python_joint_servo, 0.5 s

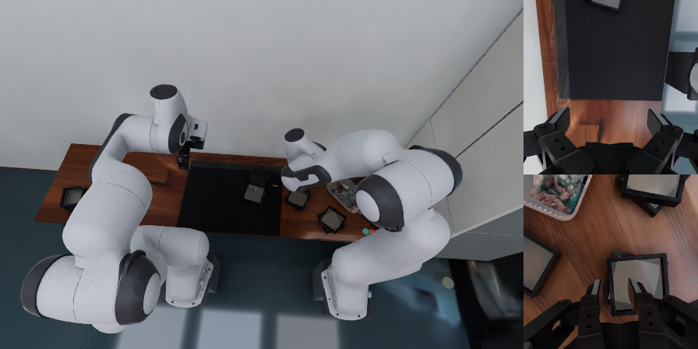R joints 12 2 17 -148 -16 139 109, 354 -138 100, -7 -24 -97, -93 37 -2, 30. L joints 0 -41 -1 -154 1 113 44, 330 309 311, 1 2 -100, -100 0 -1, 85. Camera -178 17 1156, 47 3 -88, 7 -100 1
right.servo_j([0.215, 0.039, 0.299, -2.590, -0.278, 2.421, 1.910])
right.gripper.move(0.030)
left.servo_j([-0.003, -0.719, -0.011, -2.690, 0.014, 1.978, 0.770])
left.gripper.move(0.085)

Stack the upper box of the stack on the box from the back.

right.servo_j([0.216, 0.079, 0.302, -2.531, -0.279, 2.382, 1.869])
